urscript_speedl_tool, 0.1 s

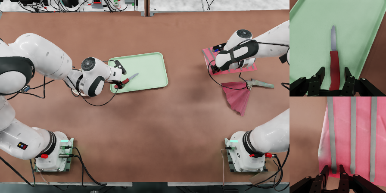R 464 1012 567, 0 100 0, 93 0 36, 28. L -158 990 474, 28 94 19, 55 0 -83, 48. Camera 1028, -1 93 36, 100 1 0

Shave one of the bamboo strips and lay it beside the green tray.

speedl(in_tool([-0.011, -0.001, -0.004, 0.00, 0.00, 0.00]), a=5) # right
rq_move(176) # right
speedl(in_tool([-0.001, 0.000, 0.009, 0.00, 0.00, 0.00]), a=5) # left
rq_move(118) # left
